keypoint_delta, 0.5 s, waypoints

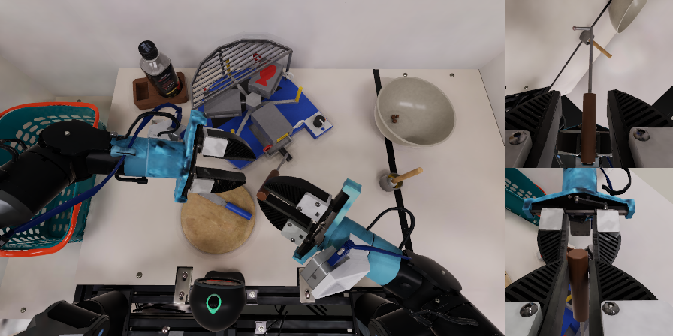R 26 362 73, -84 6 54, 32 -75 58, 16. L -17 388 123, 90 43 6, 32 -74 59, 38. Camera 588, 0 95 30, 100 0 0

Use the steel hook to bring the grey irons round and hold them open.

R500500500506489510495512491 L522500493500499500500500501
